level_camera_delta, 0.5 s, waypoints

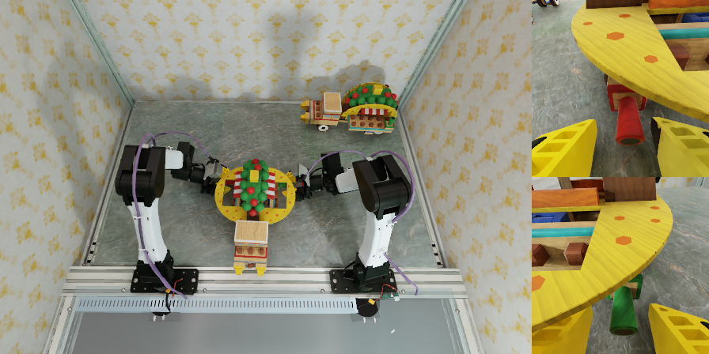R 77 918 481, -94 33 5, 6 2 100, 47. L -128 922 499, 93 36 -6, -5 -2 -100, 46. Camera 954, 1 87 49, 100 -1 0

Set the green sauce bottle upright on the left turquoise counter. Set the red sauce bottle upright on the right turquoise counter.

R501499503502499501499 L502491495501500496499
